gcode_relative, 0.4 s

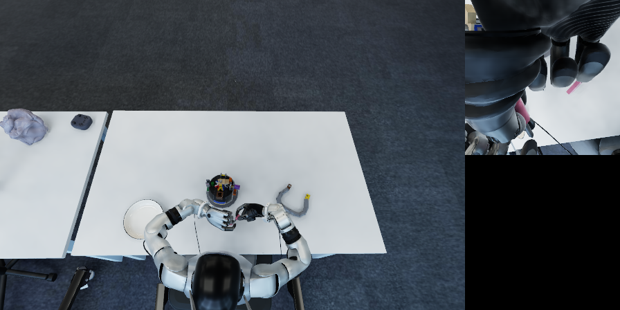R 225 -48 172, -34 91 24, 59 41 -70, 12, tips -41 79 126, -39 105 126, -32 75 77, -47 78 73, -57 81 60. L 201 -33 164, -3 -76 -65, -58 -52 63, 14, tips 15 82 129, 12 110 128, 14 81 76, 29 84 75, 42 84 66. Camera -6 -28 1121, 48 2 -88, 8 -100 2

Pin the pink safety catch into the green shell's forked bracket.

T1 G91 G1 X0.7 Y0.3 Z0.6 A0.1 B-0.3 C0.0 S0.0
T2 G91 G1 X5.9 Y17.6 Z19.9 A0.0 B0.0 C0.0 S19.1
